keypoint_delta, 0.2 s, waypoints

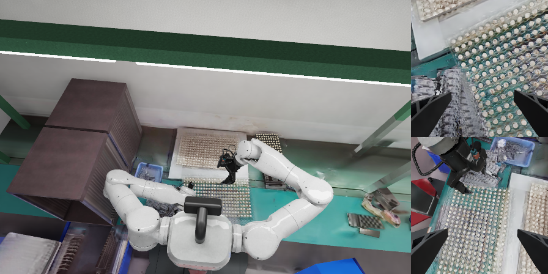R 119 1130 504, -47 88 -8, -17 0 99, 89. L -67 1329 458, 0 92 39, 91 16 -39, 90. Camera 1457, 2 84 54, 100 -3 0

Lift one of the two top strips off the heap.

R501500499499500501500500501 L447488466449517485443491451
